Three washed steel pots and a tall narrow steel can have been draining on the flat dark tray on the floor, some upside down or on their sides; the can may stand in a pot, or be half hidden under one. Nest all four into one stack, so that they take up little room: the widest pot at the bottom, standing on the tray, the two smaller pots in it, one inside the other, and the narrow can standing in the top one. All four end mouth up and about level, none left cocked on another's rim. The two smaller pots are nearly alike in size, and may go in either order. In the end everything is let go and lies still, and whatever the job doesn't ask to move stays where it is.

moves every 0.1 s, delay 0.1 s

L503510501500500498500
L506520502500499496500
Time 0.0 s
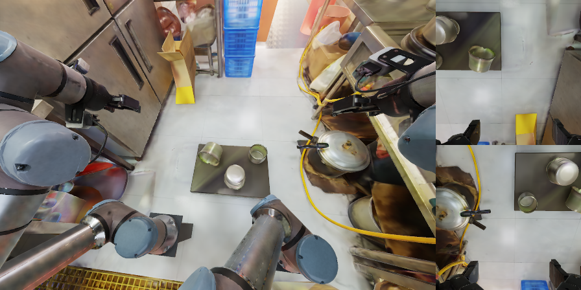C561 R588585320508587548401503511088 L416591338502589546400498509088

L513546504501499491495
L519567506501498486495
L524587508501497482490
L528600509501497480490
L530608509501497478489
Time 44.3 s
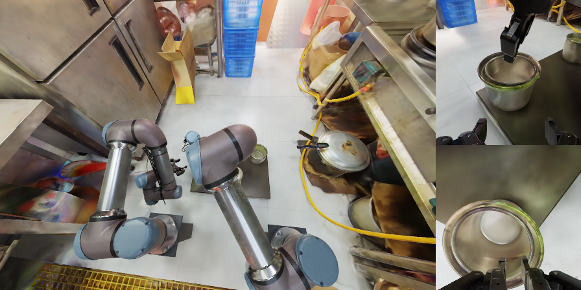C561 R456738380497595531408509461023 L424741349554561558573501431074

R611485495490517499500
R615493496489518499505
R617499496489518499505
R618504497489518499505
R618508497489518499500
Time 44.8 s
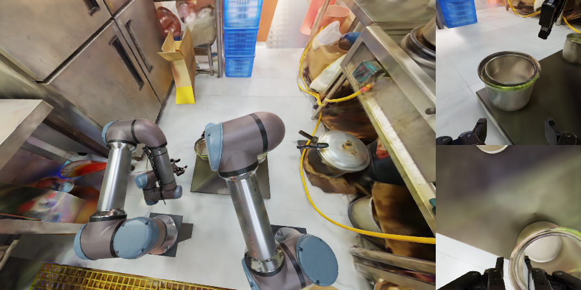C561 R487735379502598521403507476028 L424741349554561558573501431074

R618513498489518499505
R617516498489518499505
R615523498489518499505
R613529498489518499500
R600537498490517499505
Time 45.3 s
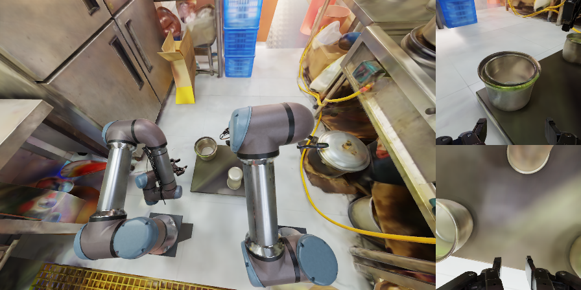C561 R525740379506599509400507496034 L424741349554561558573501431074

R588544496490516499500
R563537498493512499500
R542529498495508499500
R524519498497505499500
R513511499498503500500
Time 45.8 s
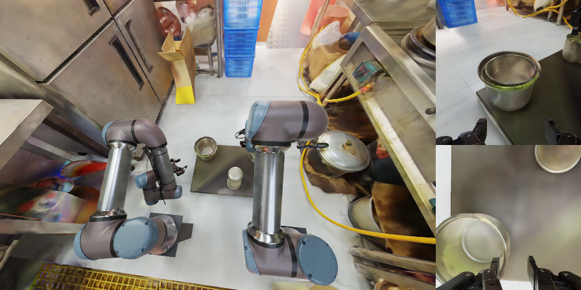C561 R546750378508600500401508508038 L424741349554561558573501431074

R506506499
R503503499
R501502499
hold
hold
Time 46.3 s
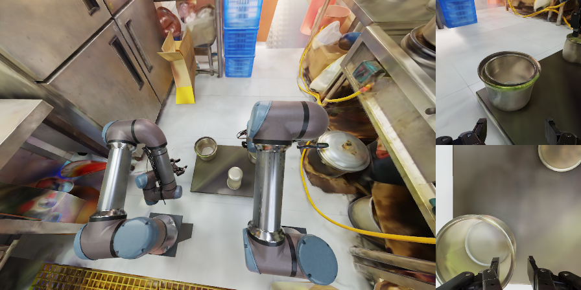C561 R548752378508600498401508510038 L424741349554561558573501431074

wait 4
R501507499
R501514498
R502525498
R503535498
R503535499
R503533499
R502522500500499500462
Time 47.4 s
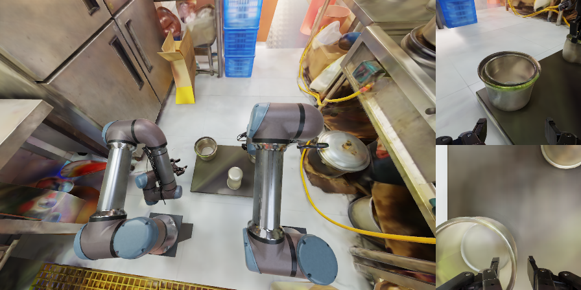C561 R549761377508600498401508510038 L424741349554561558573501431074

R501513500500499500462
R501505500500499500462
R501501500
R500498500500500500476
R500497500500500500492
